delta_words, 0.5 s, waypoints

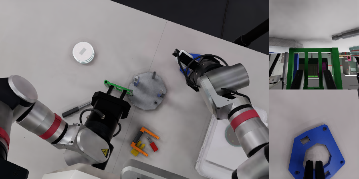R 216 1042 227, -6 94 34, 59 -24 77, 3. L -55 998 150, 30 56 77, -93 1 35, 31. Camera 1067, 0 99 16, 100 0 0

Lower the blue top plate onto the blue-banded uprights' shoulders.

R left 1 down 6 away 2 ccw 1 close 1 L right 0 tipaway 0 close 31
